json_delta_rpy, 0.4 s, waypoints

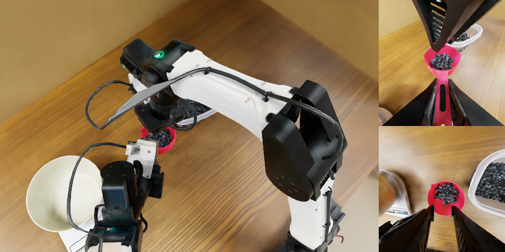R 414 -187 117, 12 17 -98, -10 -98 -18, 28. L 374 -128 84, 48 -67 -56, -81 -58 0, 19. Camera 145 -44 745, 32 -29 -90, -68 -74 0

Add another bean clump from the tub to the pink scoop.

{"right": {"position": {"x": 2.7, "y": -138.6, "z": -1.4}, "rotation": {"roll": -9.5, "pitch": -1.9, "yaw": -11.4}}, "left": {"position": {"x": -0.1, "y": 0.0, "z": -0.1}, "rotation": {"roll": -0.1, "pitch": 0.0, "yaw": 0.0}, "grip": 0.00}}
